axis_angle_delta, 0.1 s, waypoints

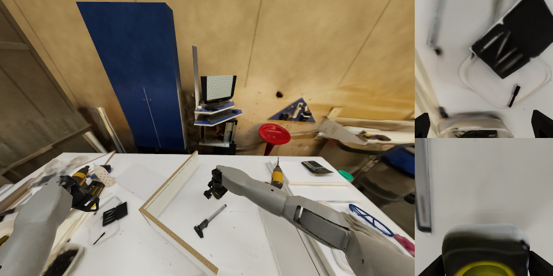R 576 -8 72, -1 1 -100, 72 70 0, 70. L 443 692 154, 0 0 -100, -19 -98 -1, 89. Base. Camera 153 59 821, 82 0 -58, 0 -100 0

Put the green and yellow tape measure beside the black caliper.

right position: 0.3 1.4 -2.3; rotation: 0.03 -0.95 0.30 1.1; gripper: 4.5
left position: -0.1 0.0 -0.1; rotation: 0.14 -0.98 0.12 0.4
base: 0.0 0.0 0.0
